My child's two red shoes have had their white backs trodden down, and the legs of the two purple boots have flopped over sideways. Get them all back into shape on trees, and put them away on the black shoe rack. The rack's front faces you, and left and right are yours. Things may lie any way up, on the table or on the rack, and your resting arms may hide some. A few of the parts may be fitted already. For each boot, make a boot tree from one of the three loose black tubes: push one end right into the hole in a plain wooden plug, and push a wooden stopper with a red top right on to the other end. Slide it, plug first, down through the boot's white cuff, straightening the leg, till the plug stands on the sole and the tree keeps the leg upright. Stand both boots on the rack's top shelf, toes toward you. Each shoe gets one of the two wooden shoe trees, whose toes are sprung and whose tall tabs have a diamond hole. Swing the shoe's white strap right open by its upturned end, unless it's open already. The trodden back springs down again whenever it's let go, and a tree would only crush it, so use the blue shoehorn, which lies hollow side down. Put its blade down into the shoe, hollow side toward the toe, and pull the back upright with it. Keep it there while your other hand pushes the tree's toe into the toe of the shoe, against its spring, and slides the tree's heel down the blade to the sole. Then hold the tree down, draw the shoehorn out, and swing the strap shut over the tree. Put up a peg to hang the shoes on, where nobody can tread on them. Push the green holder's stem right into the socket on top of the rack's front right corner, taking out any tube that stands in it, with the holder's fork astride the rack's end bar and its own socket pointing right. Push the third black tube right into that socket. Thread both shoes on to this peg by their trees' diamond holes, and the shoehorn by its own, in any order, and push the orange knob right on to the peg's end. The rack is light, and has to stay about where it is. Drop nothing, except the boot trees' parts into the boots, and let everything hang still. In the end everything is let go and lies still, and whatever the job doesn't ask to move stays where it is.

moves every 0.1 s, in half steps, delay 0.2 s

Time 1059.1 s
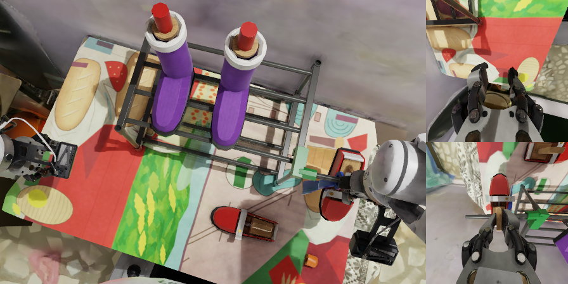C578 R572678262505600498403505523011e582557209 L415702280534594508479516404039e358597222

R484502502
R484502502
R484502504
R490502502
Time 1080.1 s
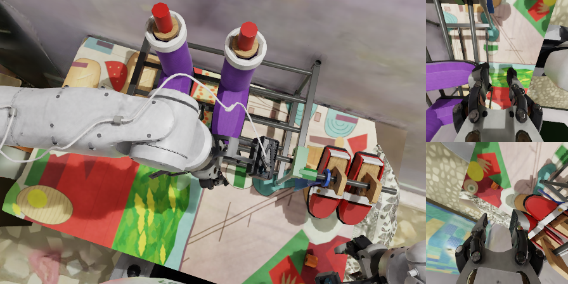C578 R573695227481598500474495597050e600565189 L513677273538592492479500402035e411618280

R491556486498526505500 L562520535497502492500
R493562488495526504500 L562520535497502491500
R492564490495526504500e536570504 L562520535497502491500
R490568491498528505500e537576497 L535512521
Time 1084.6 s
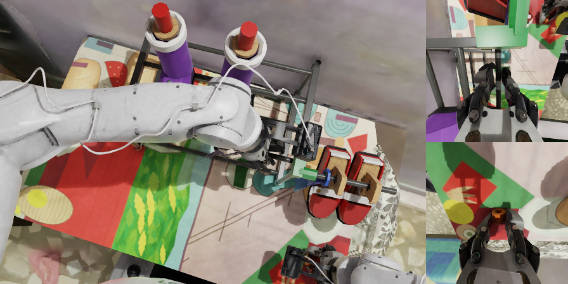C578 R567741223477597507529500596029e612607202 L535691281546588489476500403012e429626280

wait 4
R501476502
R503452501504500499490
R524432513518498496490
R541424519527494492490
R552420526532494488490
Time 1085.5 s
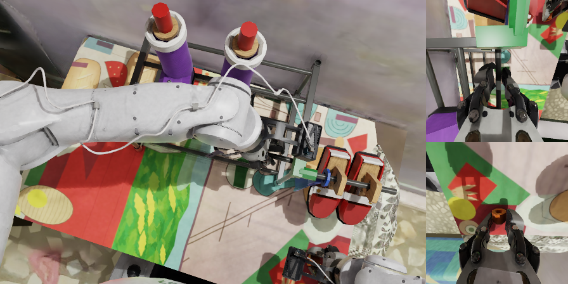C578 R569733223478597511527495596029e613601196 L535691281546588489476500403012e429626280

R554420527535494490490
R556420527535494490490e484422449
R559420523534494488490e474420465
R557420524534494488490
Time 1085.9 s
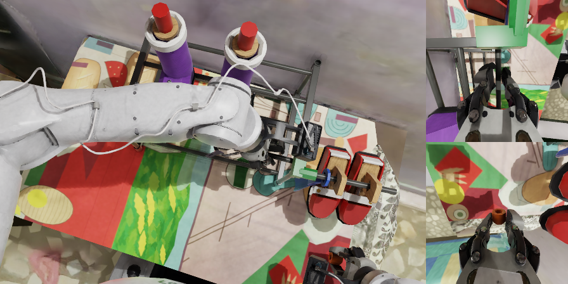C578 R580717228484593533521471593029e612587184 L535691281546588489476500403012e429626280

R559422521533494486490
R557424524533494486490
R556426527531494487490
R553430541532496488490
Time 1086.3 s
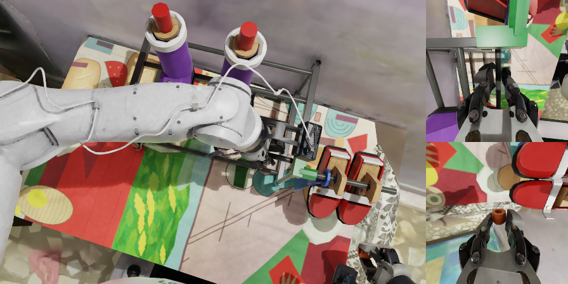C578 R591701234489583555513446583029e607573179 L535691281546588489476500403012e429626280

R549434555535498490490
R538448563529500492490
R525464563523502494490
R516470562522502496490
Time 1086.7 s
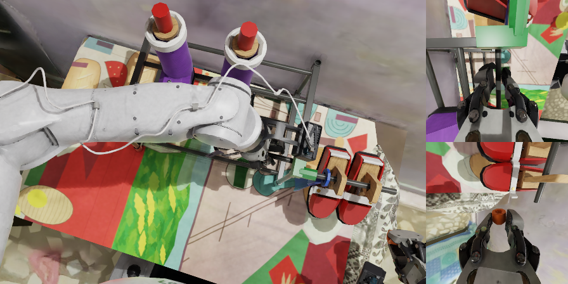C578 R600688244493569572507428570029e604569175 L535691281546588489476500403012e429626280

R510482539515502499490
R508486533510502498490
R507488536510502498490
R504488535510500498490e512520487
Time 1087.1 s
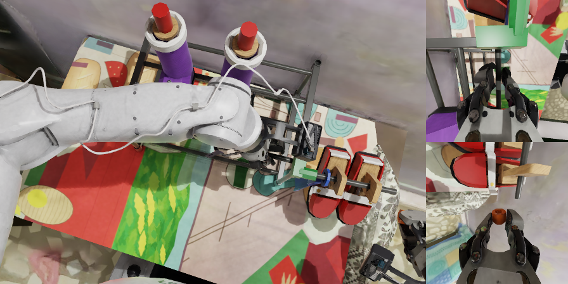C578 R603684253496561579506421561029e606572173 L535691281546588489476500403012e429626280

R503492526506500500490e510518488
R504492524506502500490
R505492519506502500490
R502494516
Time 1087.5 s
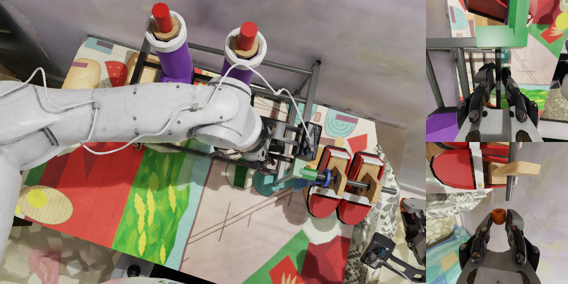C578 R604682258497557582506418557029e608575171 L535691281546588489476500403012e429626280

R502496516504500499490
R502496516506500500490
R502498512
R500498506
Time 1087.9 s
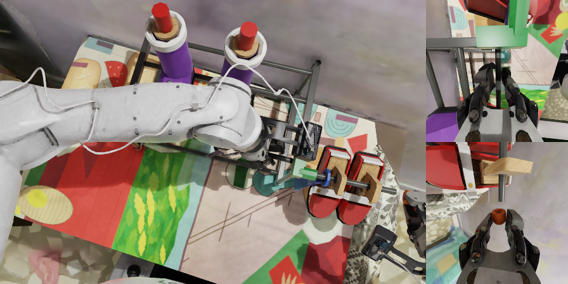C578 R604680262497554584506416554029e608576171 L535691281546588489476500403012e429626280

hold
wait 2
R492502503
R488504502
R486504503
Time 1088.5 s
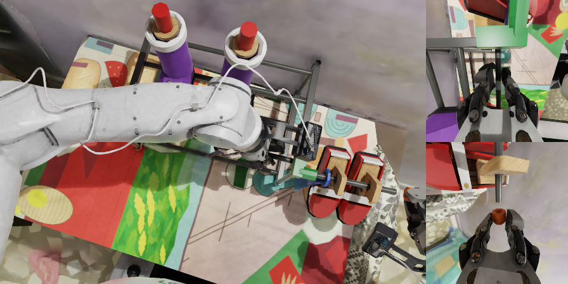C578 R605680263497553585506416553029e609577171 L535691281546588489476500403012e429626280

R486504503
R484502504
R485502501
R487502500
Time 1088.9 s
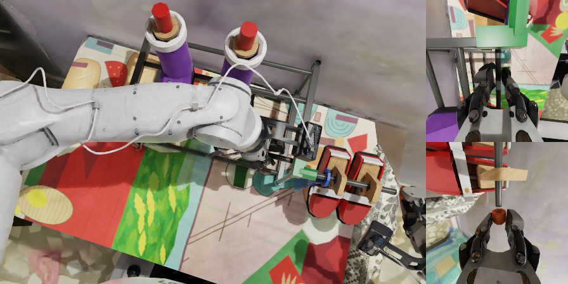C578 R602680263497553585506416553029e609578171 L535691281546588489476500403012e429626280

R488504502
R488504502
R490502502
R488502502
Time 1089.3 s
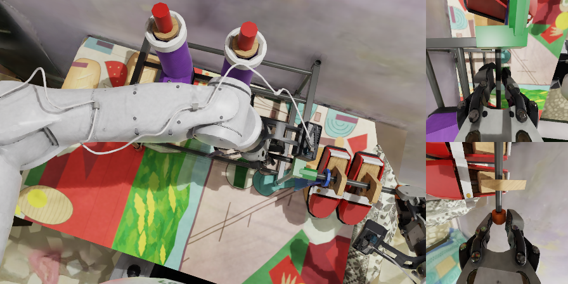C578 R600681264497553585506416553029e610578172 L535691281546588489476500403012e429626280

R486502503
R480502503
R475502502
R475500501
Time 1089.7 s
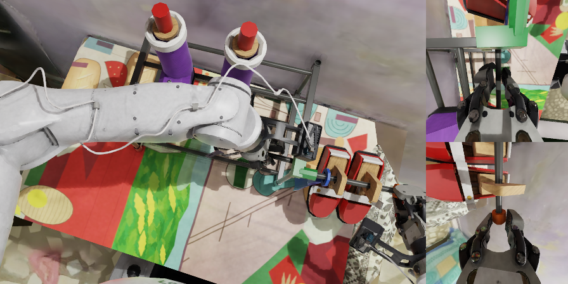C578 R600681264499553585506416553029e610579172 L535691281546588489476500403012e429626280

R471498496
R484498497
R485500499
R482500502
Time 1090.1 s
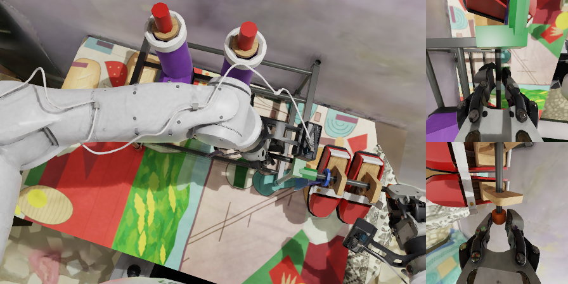C578 R596681264498553585507416553029e610579172 L535691281546588489476500403012e429626280

R475500502
R471500502
R470500500
R470500500501494504490
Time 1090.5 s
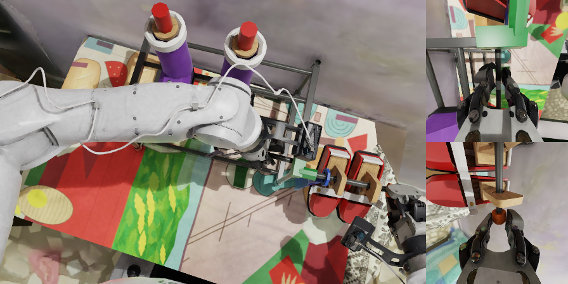C578 R596681264501553585506416553029e610580172 L535691281546588489476500403012e429626280

R500500500500500500490
hold
hold
hold
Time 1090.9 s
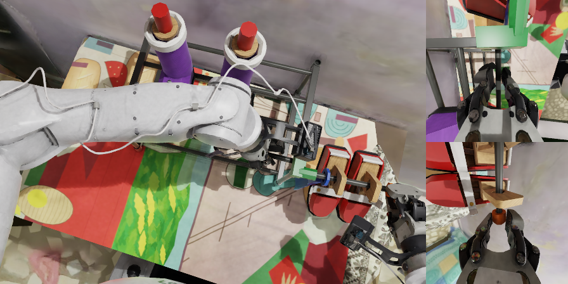C578 R596681265501553585506416553029e610580172 L535691281546588489476500403012e429626280

hold
R498500501500500500518 L500500500500500500518
R498500501500500500518 L500500500500500500518
R498500501500500500516 L500500500500500500515
hold
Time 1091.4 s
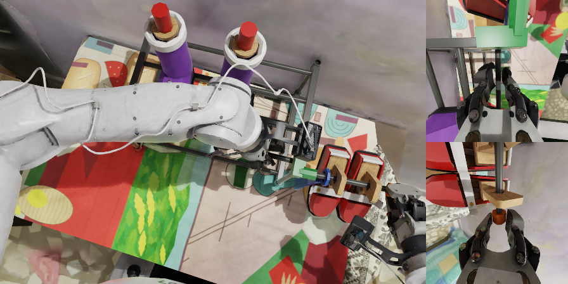C578 R596681265501553584506416553036e610580172 L535691281546588489476500403020e429626280

hold
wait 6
R500482470 L484468502
R501464442 L468438505
R527466446 L454440495504500501500
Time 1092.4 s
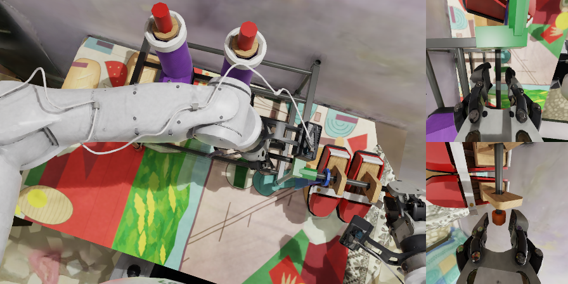C578 R595680263501553585506415553046e609577172 L534690280546588488476499403029e427625280

R553476464 L447462477508500504500
R563480475 L447476464506502504500
R538486486 L445486466504502505500
R516494496 L437494467504502505500
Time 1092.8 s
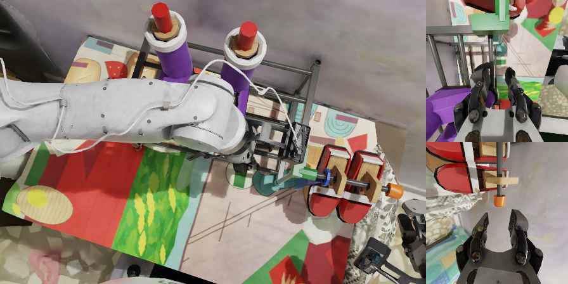C578 R602675254500554584507416554046e604569170 L524681277544589491476502403029e418622280

L433498467506502504500e441504485
L458500479e462506488
Re502504489 L459506485
Re502504487 L442512491
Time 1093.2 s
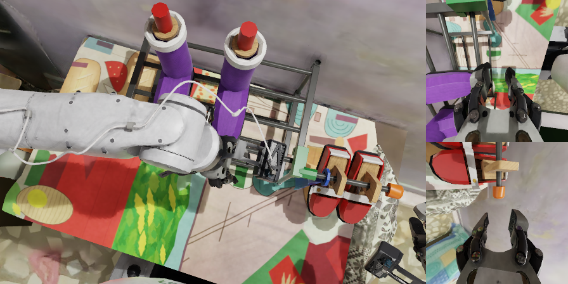C578 R604674254501554584506416554046e603567169 L514680272541591493475504403029e409621279

L426516488
L452510490
L454512495500498500500
L442518498
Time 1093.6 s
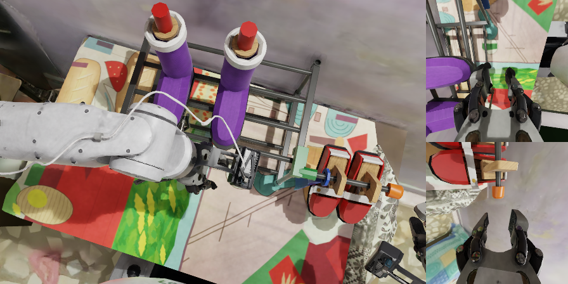C578 R604674254501553585506416553046e603568168 L502683269541591493475504403029e397620274

L427524497
L452514496
L453514498500496500500
L442516498
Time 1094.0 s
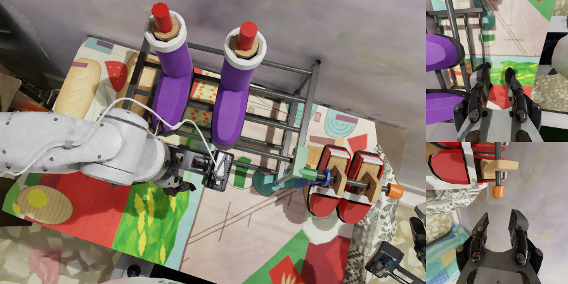C578 R604674254501553585506416553046e603568168 L491686269541591494476504403029e387619268

L425524497
L452514496e462498465
L452514496e463498462
L442516498500498500500
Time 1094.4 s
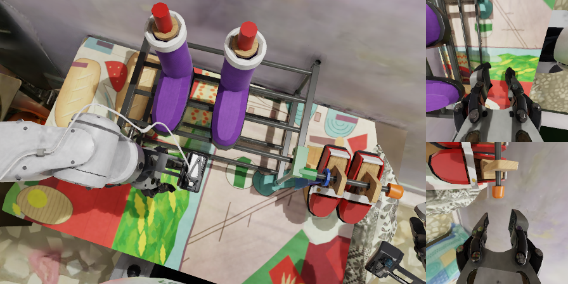C578 R604674254501553585506416553046e603568168 L480689268542591495477505403029e377617260

L427522499
L453514498
L452516496498498501500
L439518496
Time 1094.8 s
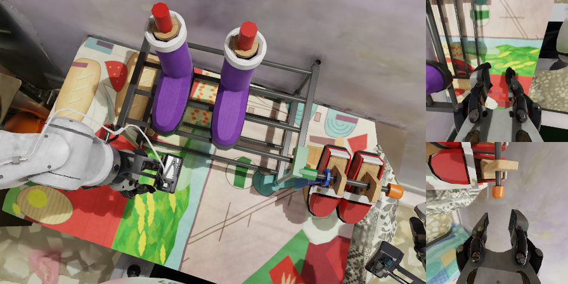C578 R604674254501553585506416553046e603568168 L469692268542591495478505403029e369614251

L427522497498496501500
L453514498
L461512497
L463512498
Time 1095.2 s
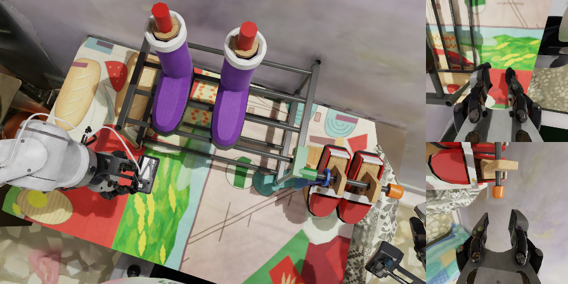C578 R604674254501553585506416553046e603568168 L458695267543590495479504402029e364609243

L461512499
L468510501
L475508501
L478506499
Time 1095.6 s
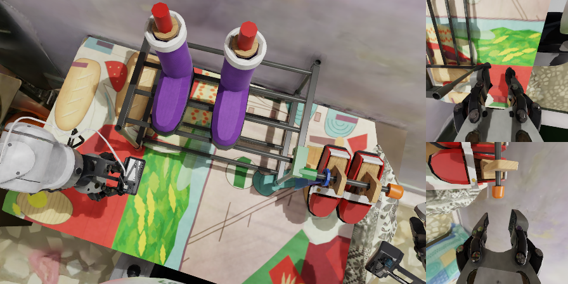C578 R604674254501553585506416553046e603568168 L452697267543590495479505402029e362606239

L481504500
L484506502500498500500
L484506502
L483506500
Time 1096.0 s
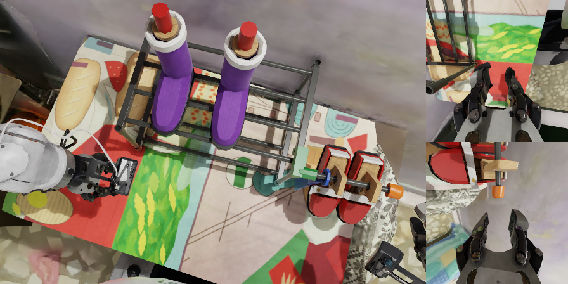C578 R604674254501553585506416553046e603568168 L449698267543590495479505402029e361604237

L485504501
L492502501
L496500499
L496500499
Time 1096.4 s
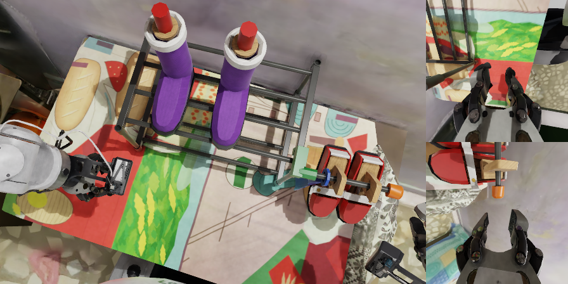C578 R604674254501553585506416553046e603568168 L447699267543590495480504402029e361604235

hold
hold
hold
hold
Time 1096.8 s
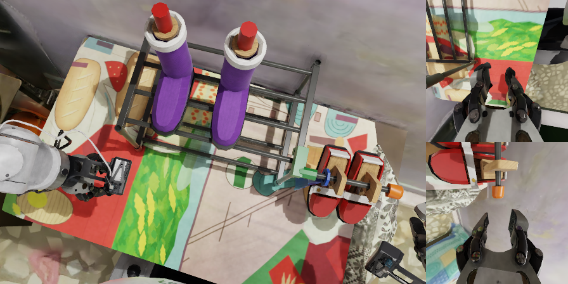C578 R604674254501553585506416553046e603568168 L447699267543590495480504402029e360603235

hold
hold
hold
hold
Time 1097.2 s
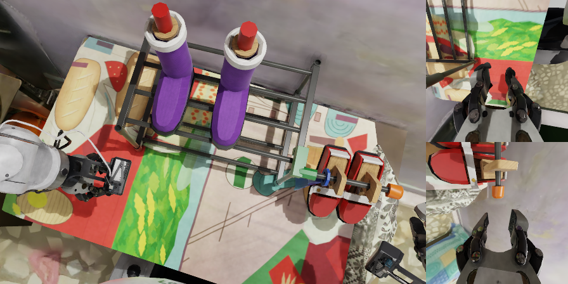C578 R604674254501553585506416553046e603568168 L446699267543590495480504402029e360603235

hold
hold
hold
hold
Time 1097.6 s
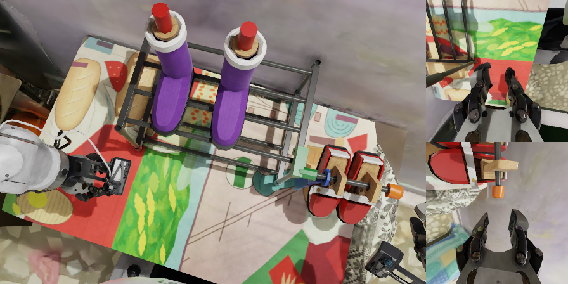C578 R604674254501553585506416553046e603568168 L446699267543590495480504402029e360603235

hold
hold
hold
hold
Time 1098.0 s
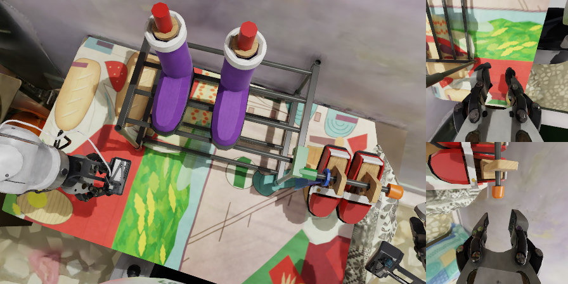C578 R604674254501553585506416553046e603568168 L446699267543590495480504402029e360603235

done
